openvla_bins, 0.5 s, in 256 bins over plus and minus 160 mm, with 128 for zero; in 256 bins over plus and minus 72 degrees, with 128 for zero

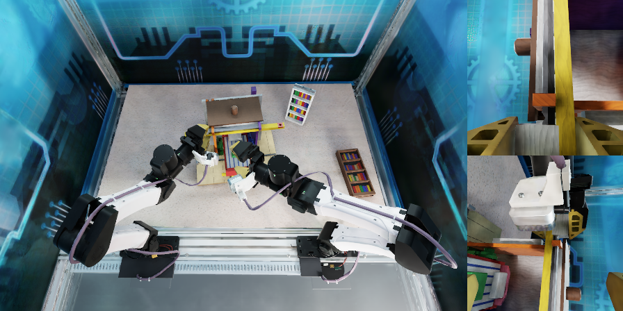R 7 11 792, -76 -40 51, -15 -66 -74, 92. L -92 -79 859, 60 -71 37, 3 49 87, 38. Camera 942, -2 -48 -88

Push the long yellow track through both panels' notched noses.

128 128 128 128 128 128 255 128 129 128 128 128 128 142
